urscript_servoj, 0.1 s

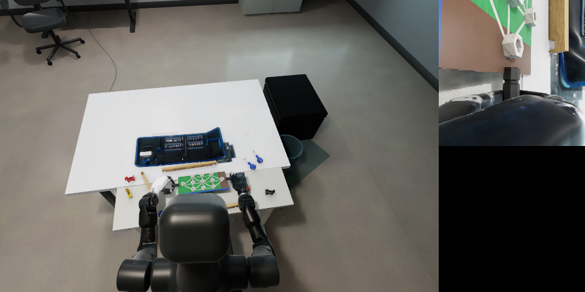R joints -19 -13 14 9 -66 8 7, 521 -152 32, 51 47 -72, 77 12 62, 8, tips -33 92 166, -35 128 176, -33 94 115, -52 94 112, -70 99 108. L joints -19 10 8 -5 56 7 -47, 476 170 39, 20 -63 -75, 98 11 17, 14, tips 4 93 163, 5 134 174, 14 99 111, 32 102 111, 50 107 111. Camera -87 -48 1237, 57 -3 -82, -3 -100 2
servoj([-0.3294, -0.2192, 0.2436, 0.1507, -1.1585, 0.1339, 0.1292]) # right
rq_move(230) # right
set_thumb([-0.033, 0.092, 0.166]) # right
set_index([-0.035, 0.128, 0.176]) # right
set_middle([-0.033, 0.094, 0.115]) # right
set_ring([-0.052, 0.094, 0.112]) # right
set_little([-0.070, 0.099, 0.108]) # right
servoj([-0.3366, 0.1675, 0.1359, -0.0840, 0.9785, 0.1200, -0.8247]) # left
rq_move(213) # left
set_thumb([0.004, 0.093, 0.163]) # left
set_index([0.005, 0.134, 0.174]) # left
set_middle([0.014, 0.099, 0.111]) # left
set_ring([0.032, 0.102, 0.111]) # left
set_little([0.050, 0.107, 0.111]) # left

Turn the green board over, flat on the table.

servoj([-0.3331, -0.2192, 0.2430, 0.1511, -1.1529, 0.1289, 0.1295]) # right
rq_move(245) # right
servoj([-0.3397, 0.1633, 0.1512, -0.0820, 0.9891, 0.1016, -0.8262]) # left
rq_move(243) # left
